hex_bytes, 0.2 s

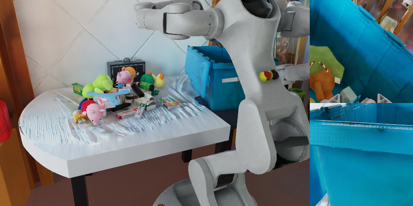R 435 393 1305, -36 34 87, 92 1 39, 119. L 418 235 1500, 65 61 46, 74 -35 -57, 38. Camera 611, 0 38 93, 100 -1 0

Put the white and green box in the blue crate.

80080080080080080002A7C57BE7768177E97E8AB0
